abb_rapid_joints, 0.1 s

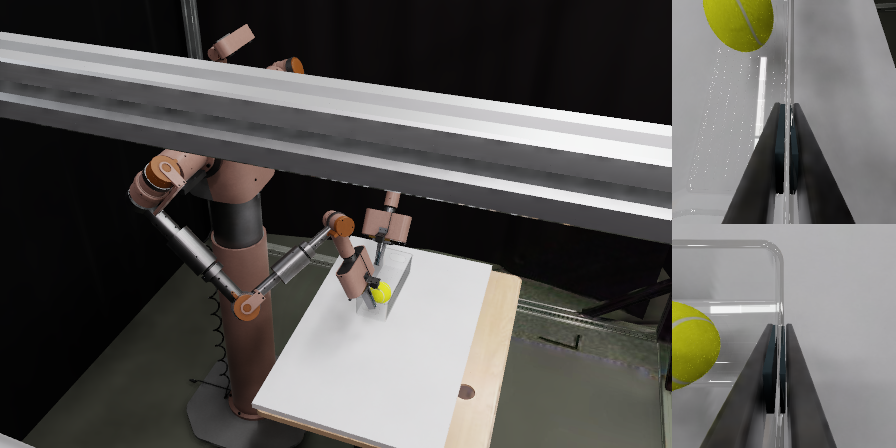R joints 139 -85 -138 -87 21 101 51, 487 -127 91, 42 -1 -91, -4 -100 0, 2. L joints -117 -73 145 -98 -55 66 40, 447 76 89, 0 -65 -76, -100 4 -3, 2. Camera 865 -1476 1328, -28 78 -56, 94 34 0
T_ROB_R: MoveAbsJ [139.5,-85.3,-138.5,-87.4,21.0,100.9,50.9], vmax, fine, tool0;
T_ROB_R: g_MoveTo 1.9;
T_ROB_L: MoveAbsJ [-117.4,-73.2,145.4,-97.8,-55.4,66.3,39.9], vmax, fine, tool0;
T_ROB_L: g_MoveTo 2.0;

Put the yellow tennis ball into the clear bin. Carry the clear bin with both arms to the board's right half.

T_ROB_R: MoveAbsJ [138.8,-83.0,-137.8,-89.6,21.7,100.7,50.5], vmax, fine, tool0;
T_ROB_R: g_MoveTo 0.0;
T_ROB_L: MoveAbsJ [-116.7,-76.0,144.7,-97.4,-52.9,67.4,39.1], vmax, fine, tool0;
T_ROB_L: g_MoveTo 0.0;
